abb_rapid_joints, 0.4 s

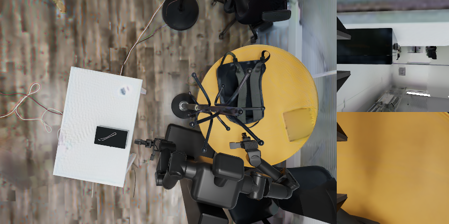R joints 8 -66 47 -143 65 44 88, 211 -268 129, 7 -16 -98, 92 40 0, 76. L joints 41 1 12 -99 174 -56 -77, -21 526 66, -9 100 2, 0 -2 100, 48. Camera 316 385 1746, -3 -3 -100, 26 -97 2
T_ROB_R: MoveAbsJ [7.7,-66.4,46.8,-142.7,65.2,44.3,87.8], vmax, fine, tool0;
T_ROB_R: g_MoveTo 76.3;
T_ROB_L: MoveAbsJ [41.3,0.8,12.2,-98.6,173.9,-55.7,-76.6], vmax, fine, tool0;
T_ROB_L: g_MoveTo 48.4;

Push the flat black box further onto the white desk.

T_ROB_R: g_MoveTo 76.2;
T_ROB_L: MoveAbsJ [45.2,0.6,6.3,-105.8,179.3,-59.5,-84.0], vmax, fine, tool0;
T_ROB_L: g_MoveTo 106.1;
